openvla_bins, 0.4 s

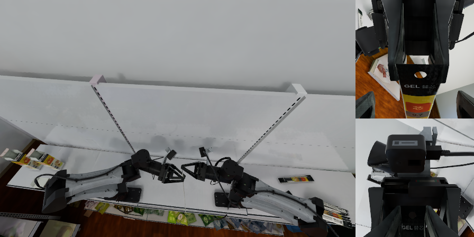R 30 210 582, -97 -15 17, 13 25 96, 24. L 17 252 575, 95 26 -18, -11 -26 -96, 77. Camera 882, 0 -62 -78

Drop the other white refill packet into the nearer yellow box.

128 128 128 128 128 128 53 128 128 128 128 128 128 201
